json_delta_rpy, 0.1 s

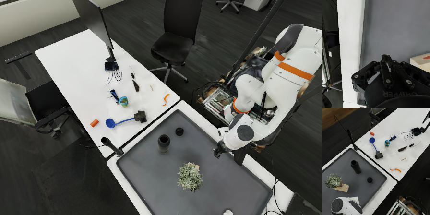R 363 75 97, 0 -1 -100, 98 18 0, 13. Camera 771 -6 1002, -35 -38 -86, -74 67 0

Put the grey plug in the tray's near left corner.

{"arm": {"position": {"x": -0.1, "y": 14.4, "z": -1.7}, "rotation": {"roll": 0.0, "pitch": -0.1, "yaw": 0.5}, "grip": 0.00}}
